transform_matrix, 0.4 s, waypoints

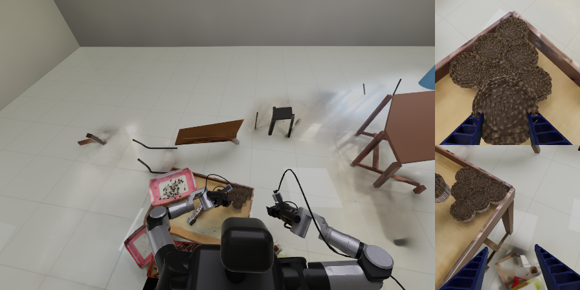R 370 -255 222, 60 25 -76, 38 -93 -1, 61. L 457 -1 115, 38 -54 -75, -82 -57 0, 50. Camera -45 49 1302, 63 3 -77, 3 -100 -1
right matrix: 0.703 0.379 0.602 0.370 0.281 -0.925 0.255 -0.255 0.654 -0.010 -0.757 0.222; gripper: 0.061
left matrix: 0.430 -0.819 0.379 0.457 -0.613 -0.573 -0.544 -0.001 0.663 0.001 -0.749 0.115; gripper: 0.050

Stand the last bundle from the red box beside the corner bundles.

right matrix: 0.703 0.378 0.602 0.370 0.280 -0.926 0.254 -0.255 0.653 -0.010 -0.757 0.222
left matrix: 0.432 -0.818 0.379 0.458 -0.614 -0.575 -0.541 0.001 0.660 0.001 -0.751 0.076; gripper: 0.007
